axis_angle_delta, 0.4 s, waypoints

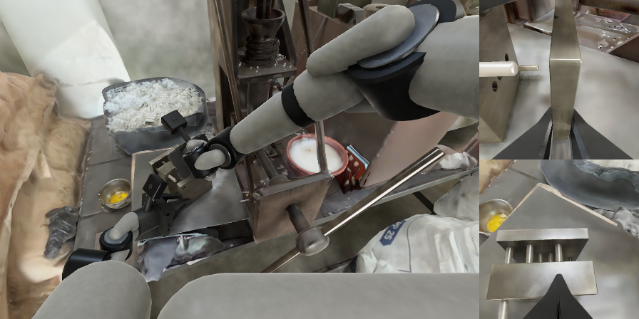R 498 215 198, 55 54 -63, 71 -70 2, 0. L 417 208 120, 68 -65 -34, -69 -72 0, 14. Base. Camera 63 60 640, 70 0 -72, 0 -100 -1

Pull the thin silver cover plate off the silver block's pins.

right position: -1.2 -0.4 -1.5; rotation: -0.49 0.84 0.21 2.4
left position: -1.5 -1.7 0.0; rotation: -0.34 0.71 -0.61 0.1; gripper: 0.2
base: 0.0 0.0 0.0
